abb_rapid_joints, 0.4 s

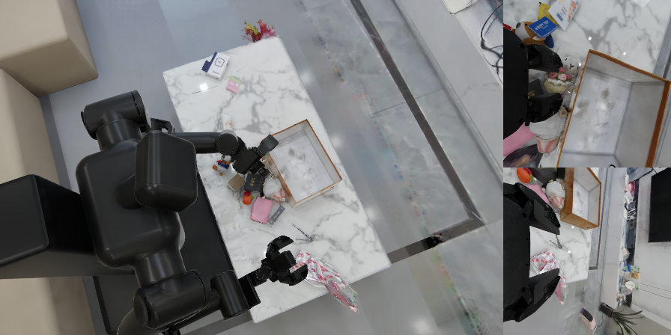R joints 33 -8 -3 -138 -5 48 5, 366 -238 202, 79 9 -61, 13 -99 2, 82. L joints -2 11 -19 -95 70 45 66, 369 145 46, 29 11 -95, 35 -94 0, 46. Camera 179 -232 1457, 11 26 -96, 93 -36 0
T_ROB_R: MoveAbsJ [33.0,-7.9,-3.0,-138.3,-4.5,47.5,4.9], vmax, fine, tool0;
T_ROB_R: g_MoveTo 82.4;
T_ROB_L: MoveAbsJ [-2.1,11.0,-18.9,-94.6,69.8,45.1,66.3], vmax, fine, tool0;
T_ROB_L: g_MoveTo 46.5;

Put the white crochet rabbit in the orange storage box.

T_ROB_L: MoveAbsJ [0.1,12.1,-15.4,-103.7,76.8,50.0,74.6], vmax, fine, tool0;
T_ROB_L: g_MoveTo 0.3;
